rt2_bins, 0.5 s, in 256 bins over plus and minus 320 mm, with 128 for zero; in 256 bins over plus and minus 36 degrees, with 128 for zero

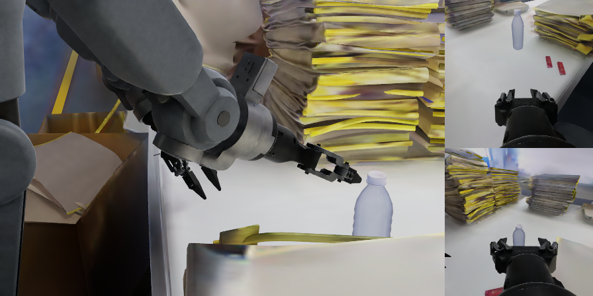R 443 -421 228, 85 18 -50, 21 -98 0, 89. L 388 -106 72, 32 -62 -72, -89 -46 0, 45. Camera -80 -1118 603, 41 83 -37, 90 -44 0

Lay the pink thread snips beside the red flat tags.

0 128 128 128 128 128 128 31 143 181 130 138 135 131 141
